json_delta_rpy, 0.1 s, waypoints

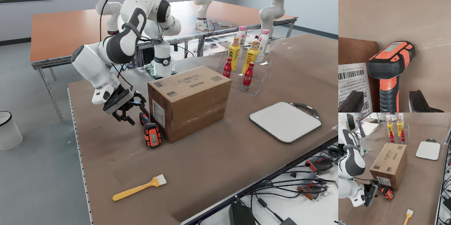R 559 -404 124, 18 48 -86, -9 -86 -50, 57. Camera 1206 -612 665, -70 38 -61, 48 87 0

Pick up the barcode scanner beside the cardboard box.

{"arm": {"position": {"x": -3.9, "y": 13.6, "z": -20.0}, "rotation": {"roll": 0.2, "pitch": 0.0, "yaw": 0.0}}}
